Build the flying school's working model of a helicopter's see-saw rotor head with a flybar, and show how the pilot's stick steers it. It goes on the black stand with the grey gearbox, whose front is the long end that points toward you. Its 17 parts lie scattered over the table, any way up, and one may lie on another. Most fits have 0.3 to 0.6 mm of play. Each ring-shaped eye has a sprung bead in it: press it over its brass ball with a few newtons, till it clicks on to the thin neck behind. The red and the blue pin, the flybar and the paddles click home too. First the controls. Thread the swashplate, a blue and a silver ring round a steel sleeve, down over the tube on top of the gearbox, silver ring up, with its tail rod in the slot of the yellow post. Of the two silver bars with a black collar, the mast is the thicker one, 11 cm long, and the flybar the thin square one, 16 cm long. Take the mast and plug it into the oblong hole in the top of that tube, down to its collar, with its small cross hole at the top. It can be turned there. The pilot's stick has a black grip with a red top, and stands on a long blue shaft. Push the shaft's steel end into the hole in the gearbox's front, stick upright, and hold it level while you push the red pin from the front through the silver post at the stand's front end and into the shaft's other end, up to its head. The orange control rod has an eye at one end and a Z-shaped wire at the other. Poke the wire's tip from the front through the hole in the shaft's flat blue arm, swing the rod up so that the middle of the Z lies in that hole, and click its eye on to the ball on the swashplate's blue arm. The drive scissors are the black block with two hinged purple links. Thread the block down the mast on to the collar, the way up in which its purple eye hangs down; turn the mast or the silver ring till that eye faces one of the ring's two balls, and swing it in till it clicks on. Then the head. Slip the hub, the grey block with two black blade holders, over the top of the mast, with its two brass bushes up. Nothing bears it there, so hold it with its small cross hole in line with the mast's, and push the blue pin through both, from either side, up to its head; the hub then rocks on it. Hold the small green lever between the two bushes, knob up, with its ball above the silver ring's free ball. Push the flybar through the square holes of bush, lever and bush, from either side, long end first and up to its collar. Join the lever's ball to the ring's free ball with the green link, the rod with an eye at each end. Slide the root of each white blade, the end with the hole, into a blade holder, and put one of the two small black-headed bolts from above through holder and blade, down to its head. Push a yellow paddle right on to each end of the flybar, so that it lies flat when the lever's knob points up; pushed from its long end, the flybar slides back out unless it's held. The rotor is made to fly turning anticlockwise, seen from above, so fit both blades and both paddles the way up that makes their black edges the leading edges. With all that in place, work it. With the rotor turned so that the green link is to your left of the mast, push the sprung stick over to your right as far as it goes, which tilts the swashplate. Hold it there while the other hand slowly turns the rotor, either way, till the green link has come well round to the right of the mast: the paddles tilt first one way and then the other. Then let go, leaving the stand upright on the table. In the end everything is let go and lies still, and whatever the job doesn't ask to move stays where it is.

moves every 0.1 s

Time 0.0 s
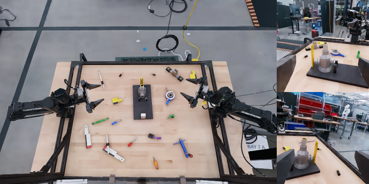C566 R553706351410495542543485589080 L443708342595503530530504405080

R499502500502500496500
R498504501503500492500
R496508502506499484500
R495511503508498477500
R494513503509495473500
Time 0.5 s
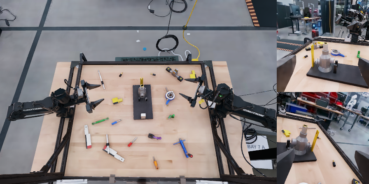C566 R552708352409510541537470588080 L443708342595503530530504405080

R494514504509494472500
R495516504508492472500
R495517505508490471500
R495518505506488472500
R495518504504487473500
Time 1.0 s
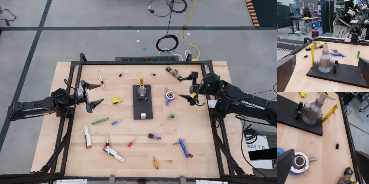C566 R549717354420552530498447585080 L443708342595503530530504405080

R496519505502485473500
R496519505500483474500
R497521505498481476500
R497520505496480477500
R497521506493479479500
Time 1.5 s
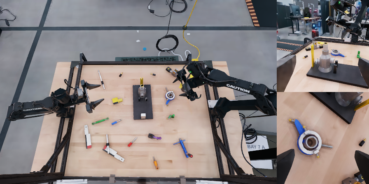C566 R548728357444583505451462578080 L443708342595503530530504405080

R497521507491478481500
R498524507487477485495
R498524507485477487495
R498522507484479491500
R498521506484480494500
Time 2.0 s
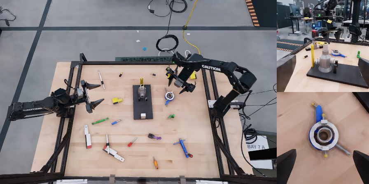C566 R547739360469589467419493558075 L443708342595503530530504405080

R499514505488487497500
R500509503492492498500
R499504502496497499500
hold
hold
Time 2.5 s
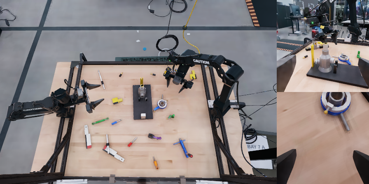C566 R546743361474586455413500549075 L443708342595503530530504405080

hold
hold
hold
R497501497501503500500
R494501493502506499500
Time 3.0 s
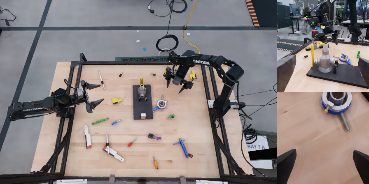C566 R546743360474586456414500551075 L443708342595503530530504405080

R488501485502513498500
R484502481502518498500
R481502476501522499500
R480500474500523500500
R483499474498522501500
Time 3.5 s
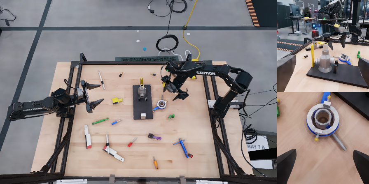C566 R537743349464588469436501577075 L443708342595503530530504405080

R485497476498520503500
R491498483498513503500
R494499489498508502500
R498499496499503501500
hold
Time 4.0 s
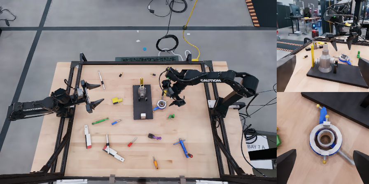C566 R534743343457586474450502587075 L443708342595503530530504405080

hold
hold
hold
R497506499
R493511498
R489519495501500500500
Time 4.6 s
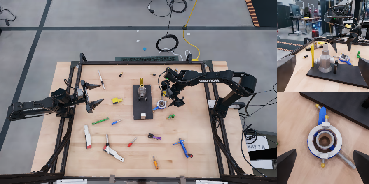C566 R532745343456586474450501586075 L443708342595503530530504405080

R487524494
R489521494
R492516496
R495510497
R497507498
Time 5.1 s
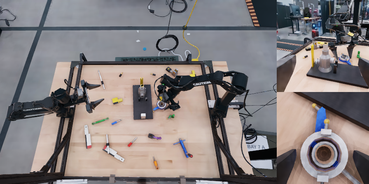C566 R528753341456586475450500586075 L443708342595503530530504405080

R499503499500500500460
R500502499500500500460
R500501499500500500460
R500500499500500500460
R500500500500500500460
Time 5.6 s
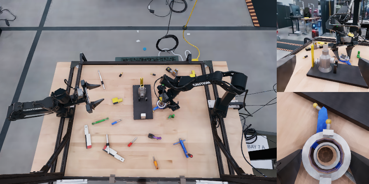C566 R527754340456586475450500586060 L443708342595503530530504405080

R500500500500500500460
R503496501
R505491503
R509483505
R511477506
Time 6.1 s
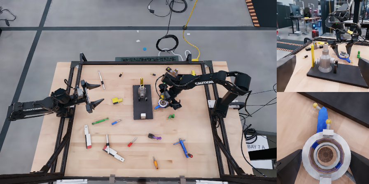C566 R530750342457587475450500587060 L443708342595503530530504405080

R509479506
R507485504
R503492502
R500496501
hold
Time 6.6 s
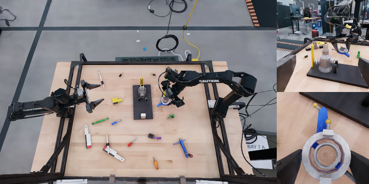C566 R533745343457586475450500587059 L443708342595503530530504405080

R499498500
L502494488500505506500
L503488475499510511500
L502487474500510512500
L501490478501508510500
L500495488501505506500
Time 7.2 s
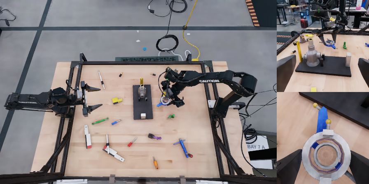C566 R533744343456586475450500587059 L444703333597518518517508402080

L500498497
hold
hold
hold
hold
L499494490498503504500
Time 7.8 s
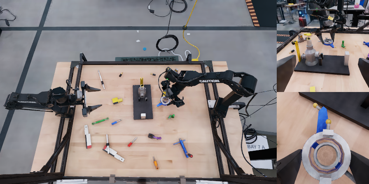C566 R532744343456586475450500587059 L444703332597519517516508402080

L498489480496506508500
L495482469494509513500
L493478463494511517500
L494482471496509513500
L495489482498506509500
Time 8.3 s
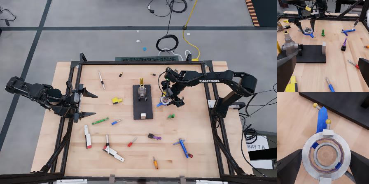C566 R532744343456586475450500587059 L441694318592540499499501400080

L498496492500503504500
L499498497
hold
hold
hold
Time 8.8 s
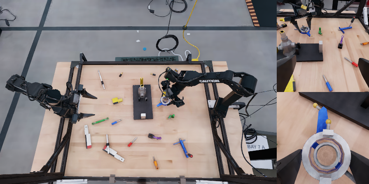C566 R532744343456586475450500587059 L441693316591542497497501400080

hold
R495496504501500499490 L508501501500498500500
R490491507502499498490 L515501503500496499500
R480479515502498498490 L530502506500493498500
R474472521503496497490 L542502509501490497500
R470465524504495496490 L548507514501488496500
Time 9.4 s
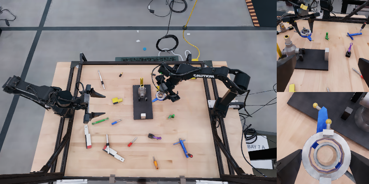C566 R524736350461589476447499585059 L454694319591540508508502400080

R470463525504495495490 L549511518501487496500
R474464523504495495490 L547516523501487496500
R478466521504494496490 L544519526501487496500
R483473516503495497490 L539523531501487497500
R486479512502496498490 L536526534501487497500
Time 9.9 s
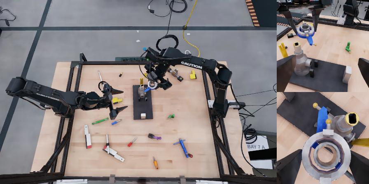C566 R512720360469592478439499579059 L477705332588536530531503405080

R484488506499496500490 L529529537501487497500
R480494501497496503490 L524531538502487497500
R474500497495495505490 L518529535502489497500
R470501496493495507490 L513525531502490497500
R477501497495496506490 L507517521501494498500
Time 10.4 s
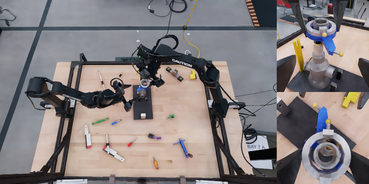C566 R500719360465588469433500575059 L487719349582531548549503413080

R484501497496497504490 L503511513500496499500
R492500498 L501505506
R497500499 L501502501
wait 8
R499500499
R499499500500501501490
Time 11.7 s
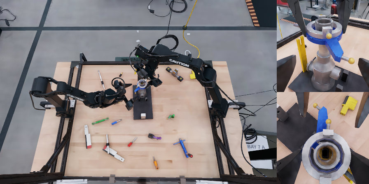C566 R497719359464587466432501573059 L488721351581530550551503414080

R499501500
R499504500
R499504500
R500504499
R500505499
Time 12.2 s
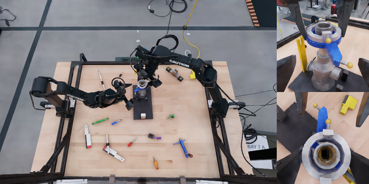C566 R497721359463586466432500574059 L488721351581530550551503414080

R500503500
R500504500
R500504500
R500502500
hold
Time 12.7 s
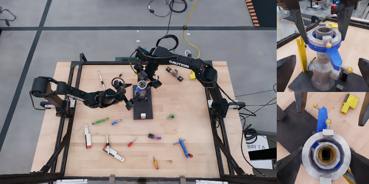C566 R497723359463586466432500574059 L488721351581530550551503414080

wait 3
R499502500
R500504500
R499506500
R499508500
R499506500
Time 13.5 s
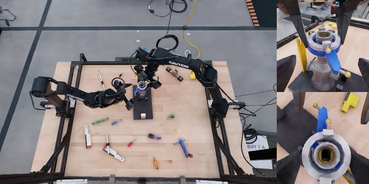C566 R497725359463586466432500574059 L488721351581530550551503414080

R500505500
R500506500
R500506500
R500505500
R500505500
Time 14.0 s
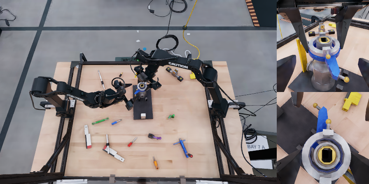C566 R497728359463586466432500574059 L488721351581530550551503414080

R500505500
R499502501
hold
hold
hold
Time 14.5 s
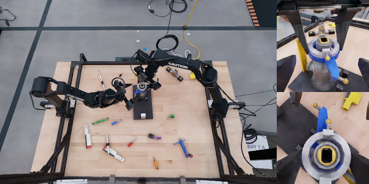C566 R497728359463586466432500574059 L488721351581530550551503414080

hold
R500500500500500499516
R500500499500500500516
R500501500500500500514
hold
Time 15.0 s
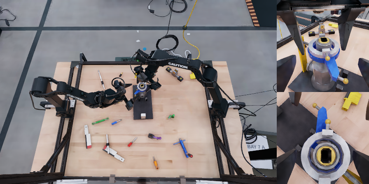C566 R497728359462586466432500574074 L488721351581530550551503414080

hold
hold
hold
R503494502 L496502496499498502484
R505489504 L492504491498495503484
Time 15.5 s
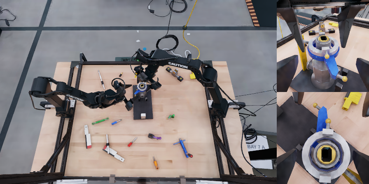C566 R498727359463586466433500574074 L487722350580532551553503415070

R508480508 L486506486496492505476
R510474510 L483506484496490506484
R511478509 L486505483495492505491
R508485507 L491505483494494503500
R504493503 L498509478488498501500
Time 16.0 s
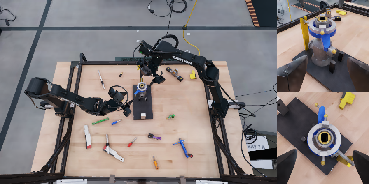C566 R502718364463586466433500574074 L481725341571542557562500422051

R501497501 L503512472482500501500
L503518464476500502500
L501520457472499504500
L495522454471497506500
L491521453471495508500
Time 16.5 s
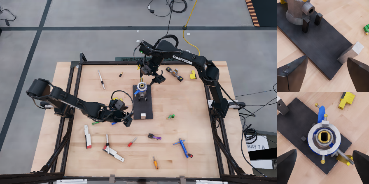C566 R502718364463586466433500574074 L481733324567564537565474428051

L486518455472491510500
L481516456472489512500
L475513459475487514500
L472511461477485516500
L468507465481482517500
